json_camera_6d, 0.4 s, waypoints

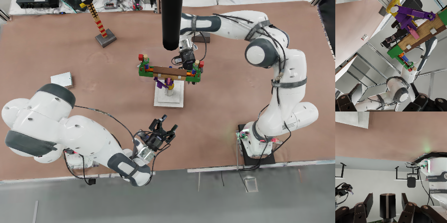R 149 -169 1042, 26 97 3, 96 -26 13, 54. L 20 43 930, 62 -77 11, -60 -57 -55, 84. Camera 1164, 0 -29 -96
{"right": {"position": [0.149, -0.169, 1.042], "rotation": [-0.131, 0.008, 0.991, 0.957, -0.261, 0.129], "gripper": 0.054}, "left": {"position": [0.020, 0.043, 0.930], "rotation": [-0.494, -0.277, 0.824, -0.605, -0.572, -0.555], "gripper": 0.084}}

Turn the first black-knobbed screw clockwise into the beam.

{"right": {"position": [0.150, -0.165, 1.046], "rotation": [-0.073, 0.012, 0.997, 0.991, -0.107, 0.074], "gripper": 0.054}, "left": {"position": [0.020, 0.043, 0.930], "rotation": [-0.493, -0.278, 0.824, -0.604, -0.572, -0.555], "gripper": 0.084}}
